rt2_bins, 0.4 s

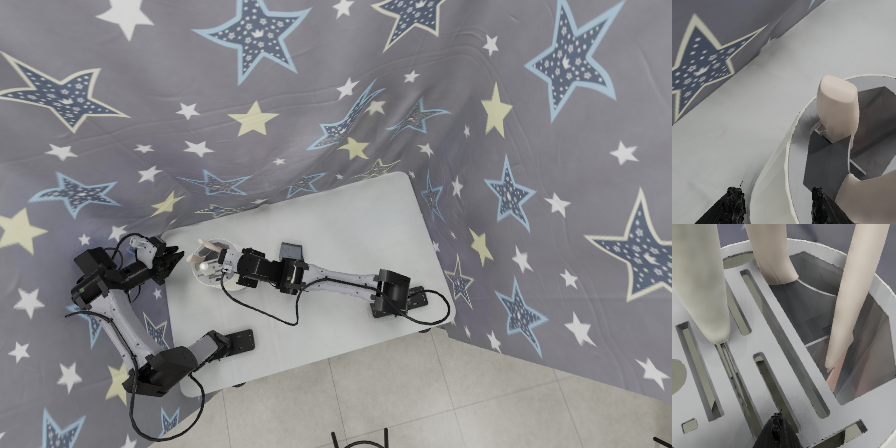R 226 176 229, 37 75 -55, 90 -44 -1, 0. L 293 315 262, 44 -65 -62, -75 -64 14, 27. Camera 46 -91 1163, 24 -6 -97, -24 -97 0

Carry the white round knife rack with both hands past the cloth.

0 116 101 149 129 128 128 38 128 128 128 128 128 128 181
